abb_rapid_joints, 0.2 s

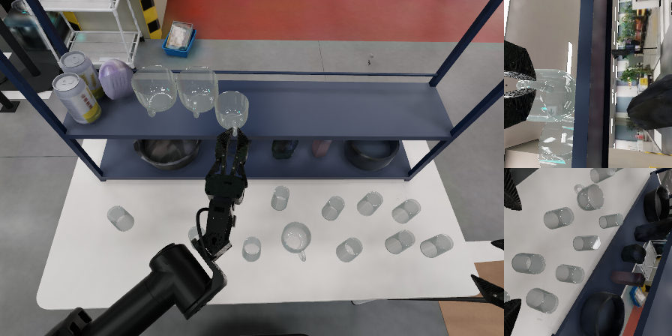R joints 53 -40 -61 -116 -30 20 69, 281 -479 223, 58 52 -63, 67 -74 1, 95. L joints -18 24 -47 -111 -161 -3 -42, 557 23 302, 97 -15 16, 16 99 -1, 10. Camera 148 16 849, 49 -5 -87, -3 -100 3
T_ROB_R: MoveAbsJ [52.9,-40.2,-61.1,-115.6,-30.3,20.2,68.7], vmax, fine, tool0;
T_ROB_R: g_MoveTo 94.6;
T_ROB_L: MoveAbsJ [-17.8,24.3,-47.3,-110.9,-161.0,-2.9,-42.2], vmax, fine, tool0;
T_ROB_L: g_MoveTo 9.5;

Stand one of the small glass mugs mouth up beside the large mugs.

T_ROB_L: MoveAbsJ [-25.3,19.5,-47.2,-99.1,-159.1,-0.2,-38.6], vmax, fine, tool0;
T_ROB_L: g_MoveTo 0.0;
